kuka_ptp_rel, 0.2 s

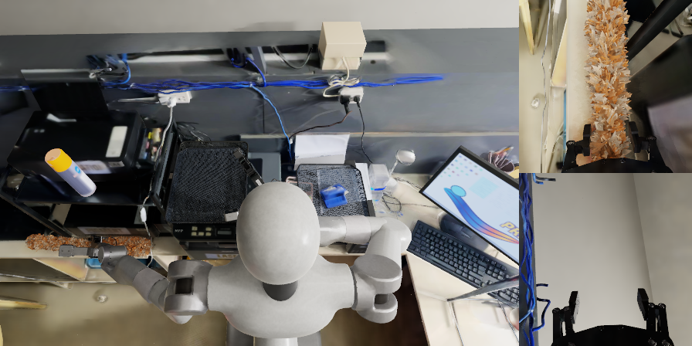R joints 51 25 -77 -129 -87 46 18, 343 113 583, 59 57 57, -66 -7 75, 69. L joints -3 21 -51 -62 -51 18 23, 269 787 31, 33 73 -60, 90 -4 44, 46. Camera -165 36 1277, 54 2 -84, 1 -100 -2

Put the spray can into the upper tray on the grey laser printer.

R: GRIP(70.1)
L: PTP_REL {A1 0.99, A2 -0.50, A3 -1.06, A4 -3.31, A5 -0.51, A6 2.08, A7 1.41}
L: GRIP(46.5)
